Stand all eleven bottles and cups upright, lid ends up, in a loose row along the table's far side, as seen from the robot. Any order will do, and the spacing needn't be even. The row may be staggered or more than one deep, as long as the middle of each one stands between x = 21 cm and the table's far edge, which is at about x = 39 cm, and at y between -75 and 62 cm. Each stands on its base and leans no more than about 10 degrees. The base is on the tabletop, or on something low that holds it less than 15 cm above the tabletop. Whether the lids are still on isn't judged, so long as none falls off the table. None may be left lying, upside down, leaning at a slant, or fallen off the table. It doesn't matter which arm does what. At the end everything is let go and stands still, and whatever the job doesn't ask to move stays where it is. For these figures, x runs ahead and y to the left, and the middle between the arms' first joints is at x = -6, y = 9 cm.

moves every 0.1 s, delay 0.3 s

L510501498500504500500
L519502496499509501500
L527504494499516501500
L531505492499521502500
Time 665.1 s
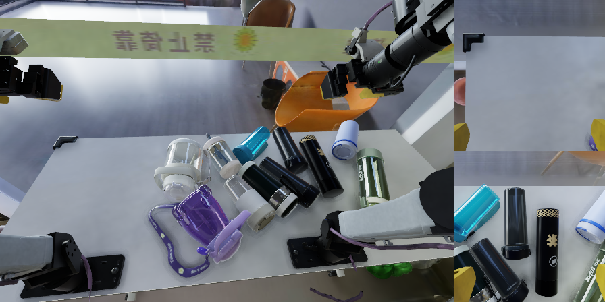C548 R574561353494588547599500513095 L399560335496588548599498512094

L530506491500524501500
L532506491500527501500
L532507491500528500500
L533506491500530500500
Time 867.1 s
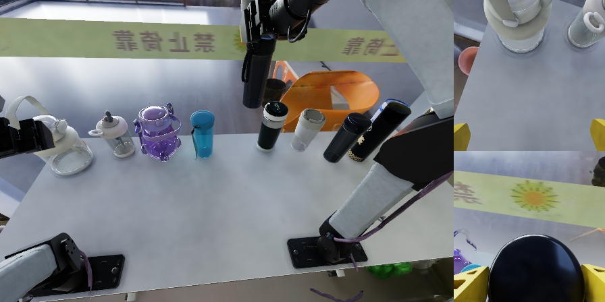C548 R518540373476565572595501531070 L395577312479587544590500543093

R497523497503503502490
R496520498505502504490
R497517500508502505490
R499518501509503506490
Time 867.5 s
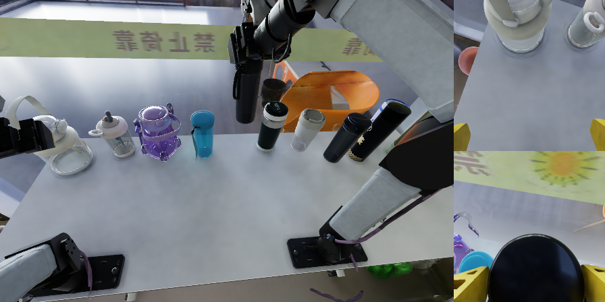C548 R513554370477571567595499533070 L395577312479587544590500543093

R498516502509503506490
R497512504509503506490
R498506506509503506490
R499501505509503506490
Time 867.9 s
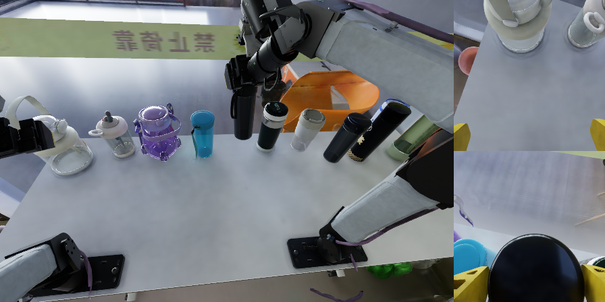C548 R513566369478571566594499533070 L395577312479587544590500543093

R500493504509503506490
R501491503508503505490
R501490503508503505490
R502492502507503504490
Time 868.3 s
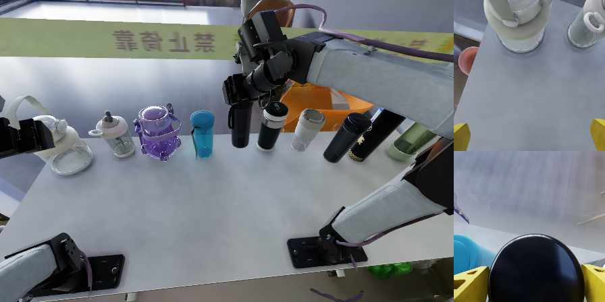C548 R512575370477570567595500533070 L395577312479587544590500543093

R503494501506503504490
R503493500506503503490
R503492500506502503490
R503492500506502503490
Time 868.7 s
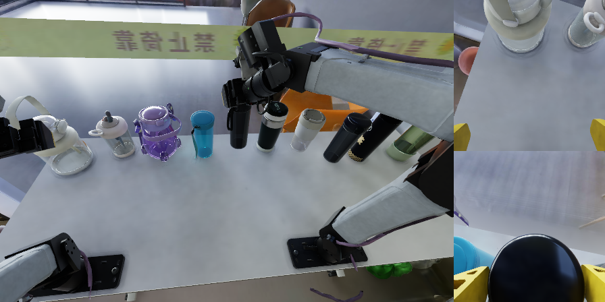C548 R512578370476569569595500532070 L395577312479587544590500543093

R503489501506502504490
R503487501506502503490
R503485501506502503490
R503484500505502503490
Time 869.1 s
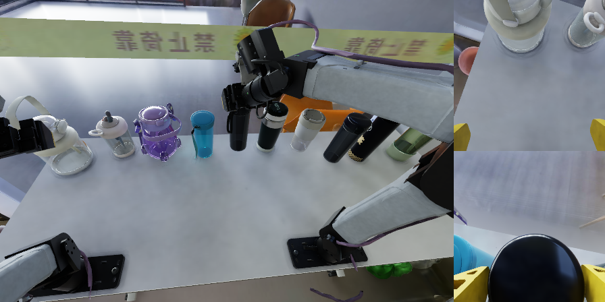C548 R512580370476569569595500532070 L395577312479587544590500543093

R504485500505502503490
R504486500505502503490
R504486499505502503490
R504486499505502503490
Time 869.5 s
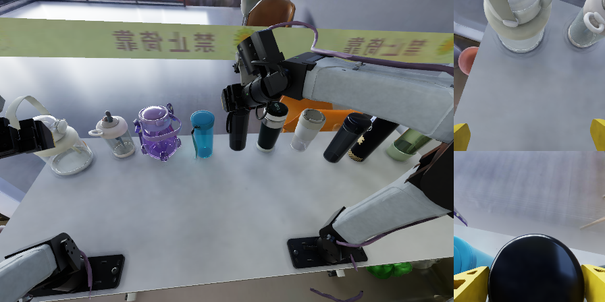C548 R511580370476568569595501532070 L395577312479587544590500543093

R504486499504502502490
R504486500504502502490
R503486500505502502490
R503486500504502502490
R504486500504502502490
R504486500505502502490
R503486500504502502490
R504486500504502502490
R504486500504502502490
R504486500504502502490
R504486500505502502490
R503486500504502502490
R503487500504502502490
R503489500504502502490
R503489500504502502490
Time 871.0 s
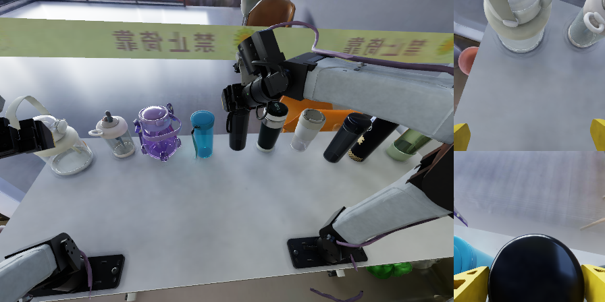C548 R512579370475567570595501532070 L395577312479587544590500543093

R503489500504502502490
R503489500504502502490
R502490500504502502490
R502491500503502502490
R501495500
hold
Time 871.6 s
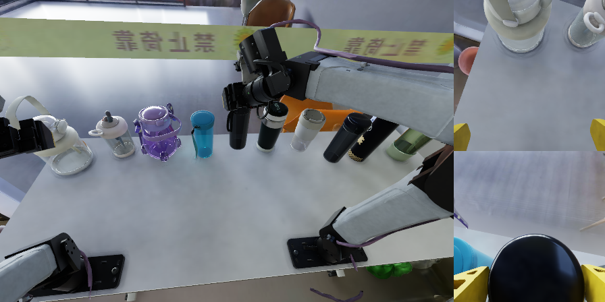C548 R512577370475565572595501531070 L395577312479587544590500543093

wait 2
R500507501498500500490
R499515501496500500490
R499520501496500500490
R499524501496500501490
R498523501496500501490
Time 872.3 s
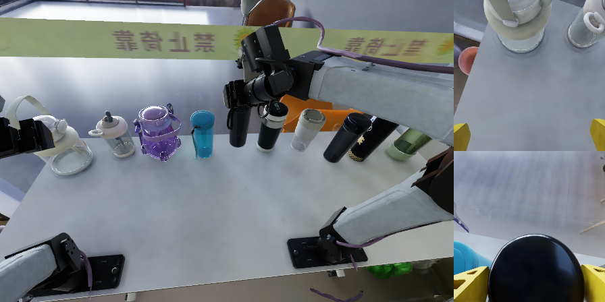C548 R512577370476565572595502530070 L395577312479587544590500543093

R497520502497499501490
R497516502
R498517502497499500490
R498515501497499499526
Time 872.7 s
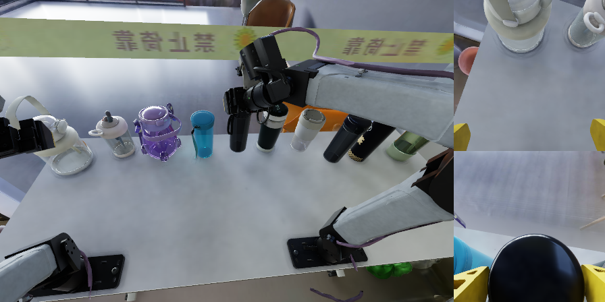C548 R513582369476566571595502530070 L395577312479587544590500543093

R497511502497499500526
R498510502497499500523
R500513501496499499500
R500514499495499498500
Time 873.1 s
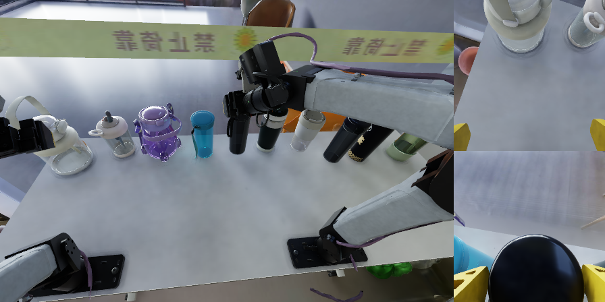C548 R512583370475565572595503530094 L395577312479587544590500543093

R500515498495499498500
R503512492494499497500
R506508486494499497500
R511498477494499497500
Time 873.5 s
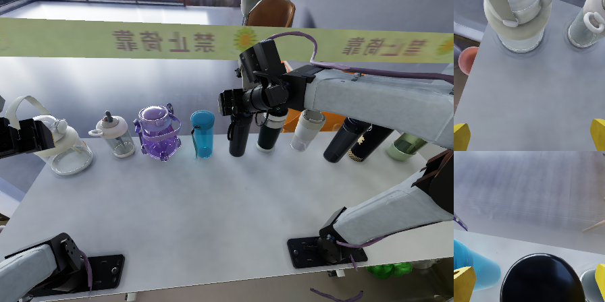C548 R512582370475564572595504530094 L395577312479587544590500543093

R514488468494499497500
R514476464494498496500
R513469465493498495500
R510461471493499494500
R508460475493499494500
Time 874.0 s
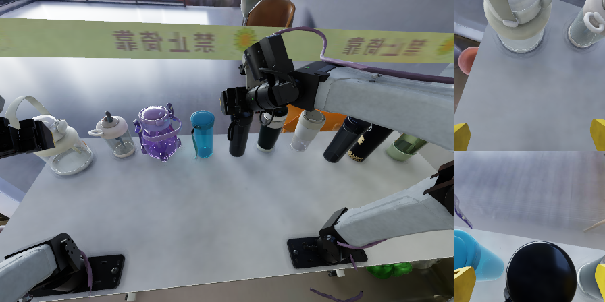C548 R514576364473564572595505531094 L395577312479587544590500543093

R509469477492500493500
R509479479491501492500
R508501485490501491500
R507516491490501490500
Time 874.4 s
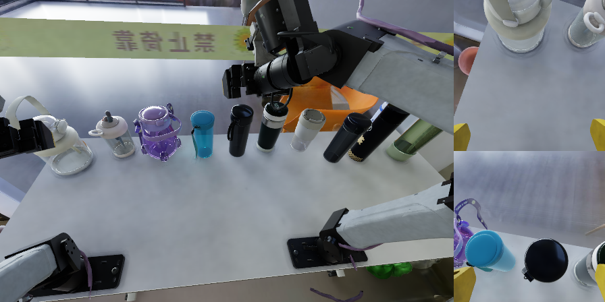C548 R514553357469561573594508533094 L395577312479587544590500543093

R507525494490501490500
R504522496492500492500
R503518498493500493500
R502516498494500494500
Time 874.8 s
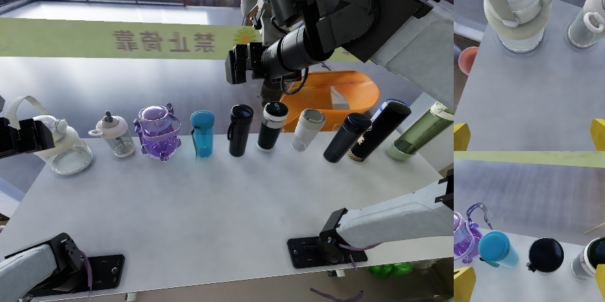C548 R515551354472564572595507532094 L395577312479587544590500543093

R502516498494500494500
R501516499494500494500
R501516499494500494500
R501515499494500494500
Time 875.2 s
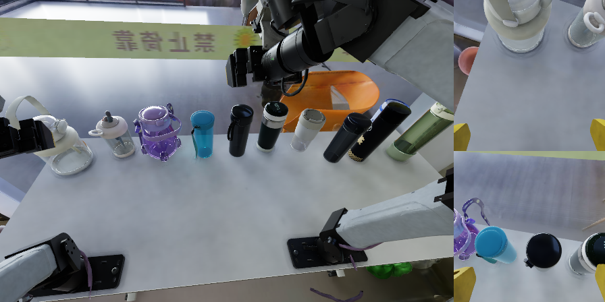C548 R516552354472564571595506532094 L395577312479587544590500543093

R501515498494500494500
R501514498495500494500
R501513499495499495500
R501513499495499495500
R501513499495499495500
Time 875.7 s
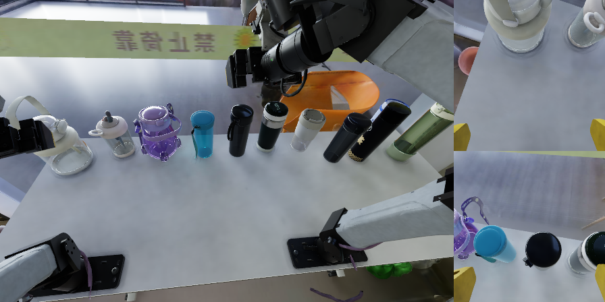C548 R516552354473565571595506531094 L395577312479587544590500543093

R501513499495499495500
R501513499495499495500
R501513499495499495500
R501512499495499495500
R501508499496499497500
R500504498
hold
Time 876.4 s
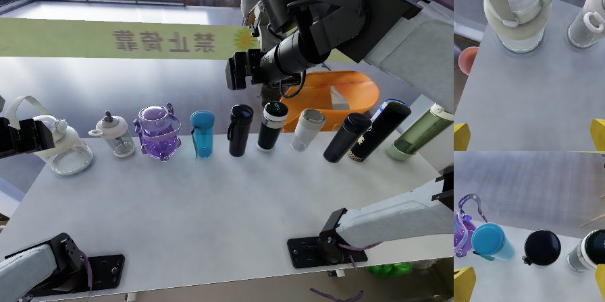C548 R516555354475568569595504531094 L395577312479587544590500543093

hold
hold
hold
hold
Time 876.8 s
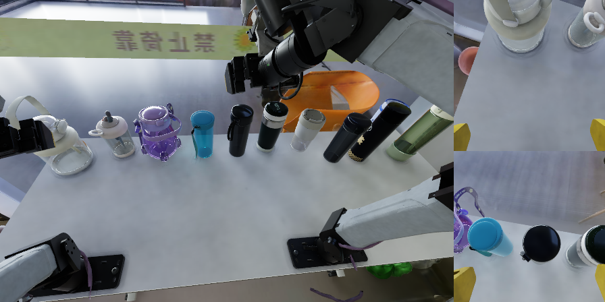C548 R516556354475569568595503531094 L395577312479587544590500543093

hold
hold
hold
hold
hold
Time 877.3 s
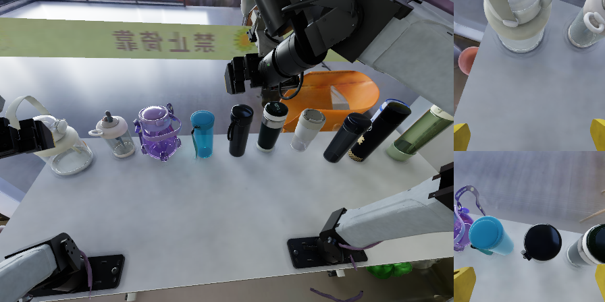C548 R515556353474569567595504532094 L395577312479587544590500543093

hold
hold
hold
hold
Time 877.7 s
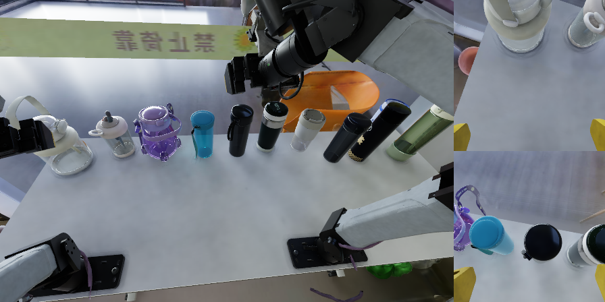C548 R515556353474570567595504532094 L395577312479587544590500543093

done
